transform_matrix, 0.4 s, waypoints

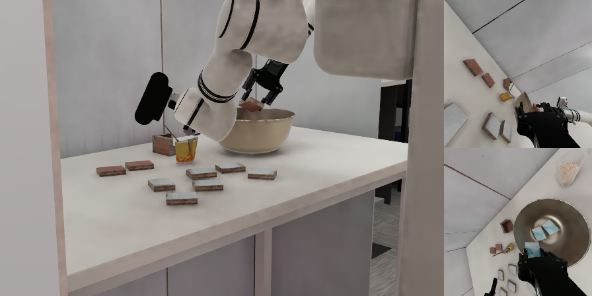R 439 -194 136, 32 45 -83, -41 -72 -55, 41. L 381 50 140, 73 -67 -14, -21 -40 89, 61. Camera -524 913 326, 68 -70 -21, -72 -70 0
right matrix: 0.851 -0.415 0.322 0.439 -0.523 -0.725 0.449 -0.194 0.047 -0.550 -0.834 0.136; gripper: 0.041
left matrix: 0.655 -0.208 0.727 0.381 0.619 -0.405 -0.673 0.050 0.434 0.891 -0.136 0.140; gripper: 0.061

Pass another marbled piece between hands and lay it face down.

right matrix: 0.539 -0.819 0.196 0.388 -0.618 -0.227 0.752 -0.109 -0.572 -0.527 -0.629 0.174; gripper: 0.033
left matrix: 0.698 -0.171 0.696 0.345 0.685 -0.124 -0.717 0.021 0.209 0.977 0.031 0.163; gripper: 0.063
